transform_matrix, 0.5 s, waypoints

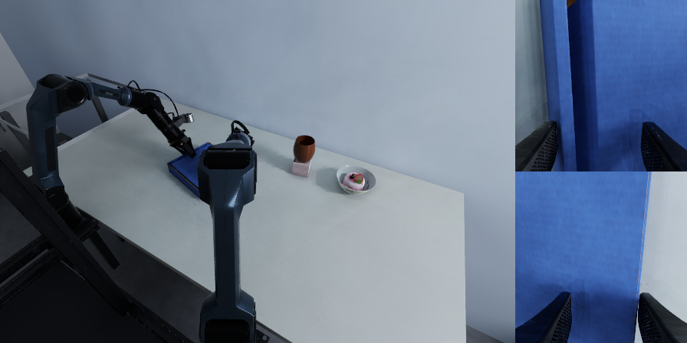R 369 11 56, 8 46 -88, -20 -86 -47, 43. L 412 192 55, 15 -47 -87, -27 -86 43, 56. Camera -109 -429 657, 63 39 -67, 52 -85 0
right matrix: 0.976 -0.201 0.085 0.369 -0.217 -0.859 0.464 0.011 -0.020 -0.471 -0.882 0.056; gripper: 0.043
left matrix: 0.953 -0.265 0.145 0.412 -0.168 -0.865 -0.473 0.192 0.251 0.427 -0.869 0.055; gripper: 0.056

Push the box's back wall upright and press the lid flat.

right matrix: 0.975 -0.192 0.115 0.377 -0.224 -0.844 0.487 0.032 0.003 -0.501 -0.866 0.066; gripper: 0.044
left matrix: 0.953 -0.279 0.122 0.407 -0.183 -0.846 -0.501 0.175 0.243 0.455 -0.856 0.059
